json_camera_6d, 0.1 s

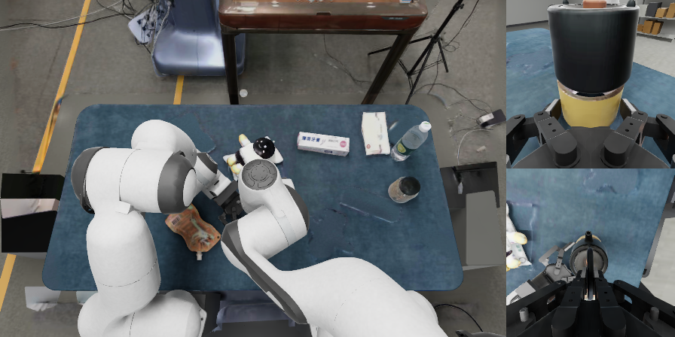R 17 134 916, 2 38 93, 19 91 -37, 7. L -6 185 1096, 68 72 15, -67 69 -27, 79. Camera 1112, -1 -38 -93
{"right": {"position": [0.017, 0.134, 0.916], "rotation": [0.982, -0.179, 0.057, 0.187, 0.908, -0.375], "gripper": 0.007}, "left": {"position": [-0.006, 0.185, 1.096], "rotation": [0.300, -0.082, -0.950, -0.673, 0.688, -0.272], "gripper": 0.079}}

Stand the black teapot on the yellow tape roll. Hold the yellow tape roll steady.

{"right": {"position": [0.018, 0.138, 0.925], "rotation": [0.982, -0.178, 0.056, 0.186, 0.909, -0.372], "gripper": 0.000}, "left": {"position": [-0.006, 0.185, 1.096], "rotation": [0.301, -0.081, -0.950, -0.673, 0.687, -0.272], "gripper": 0.039}}
